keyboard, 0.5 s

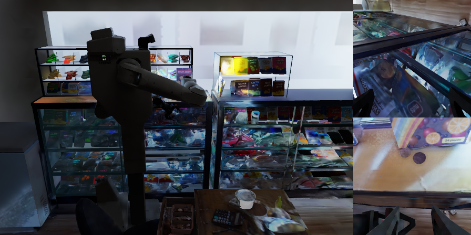R 52 575 2099, -13 69 71, 99 12 7, 38. L 0 740 2075, 75 66 11, -65 75 -8, 89. Camera 640, 0 34 94, 100 0 0

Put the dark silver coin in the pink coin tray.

R> a5 f14 w57 q4 L> x1
